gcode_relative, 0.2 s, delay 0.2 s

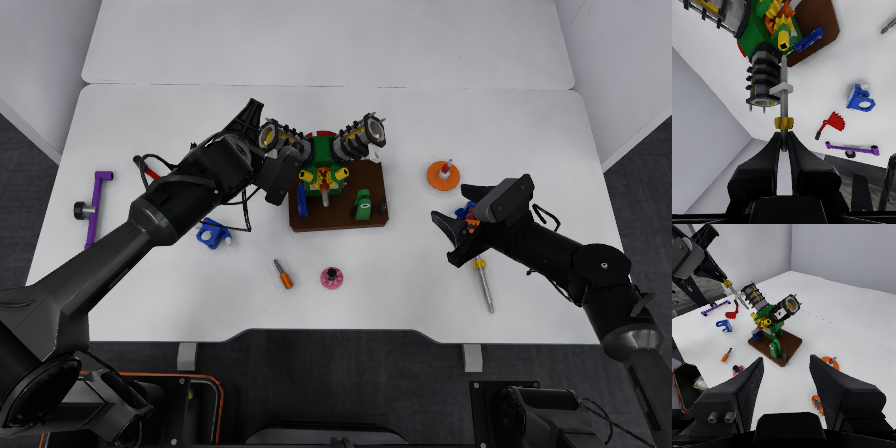R 291 -184 236, 65 58 -49, 67 -74 0, 60. L 375 151 253, 62 12 -78, -73 45 -51, 10. Camera -1 3 849, 39 -1 -92, 1 -100 2

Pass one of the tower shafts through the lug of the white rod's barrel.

T1 G91 G1 X0.0 Y0.0 Z0.0 A0.0 B0.0 C0.0 S59.6
T2 G91 G1 X-0.4 Y-2.5 Z-2.5 A0.0 B0.0 C0.0 S0.0
